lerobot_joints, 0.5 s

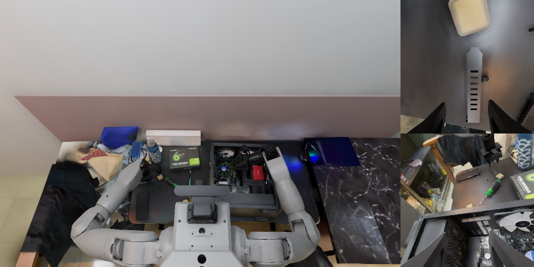R joints -10 -43 9 106 -22 -38 90, 451 -188 320, -18 91 -37, 93 4 -36, 44. L joints 15 56 -37 -96 -30 41 76, 490 368 53, 0 5 -100, -97 -25 -1, 44. Camera -86 2 1492, 54 0 -84, -1 -100 -1
{"right_j1.pos": -9.7, "right_j2.pos": -43.1, "right_j3.pos": 9.5, "right_j4.pos": 106.1, "right_j5.pos": -22.4, "right_j6.pos": -38.1, "right_j7.pos": 90.2, "right_grip.pos": 49, "left_j1.pos": 15.1, "left_j2.pos": 55.6, "left_j3.pos": -36.5, "left_j4.pos": -96.3, "left_j5.pos": -29.6, "left_j6.pos": 40.9, "left_j7.pos": 76.0, "left_grip.pos": 49}

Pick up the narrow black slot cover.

{"right_j1.pos": -9.7, "right_j2.pos": -43.3, "right_j3.pos": 9.6, "right_j4.pos": 106.1, "right_j5.pos": -23.0, "right_j6.pos": -38.1, "right_j7.pos": 90.1, "right_grip.pos": 49, "left_j1.pos": 14.7, "left_j2.pos": 55.6, "left_j3.pos": -36.7, "left_j4.pos": -96.0, "left_j5.pos": -29.6, "left_j6.pos": 40.6, "left_j7.pos": 75.8, "left_grip.pos": 50}
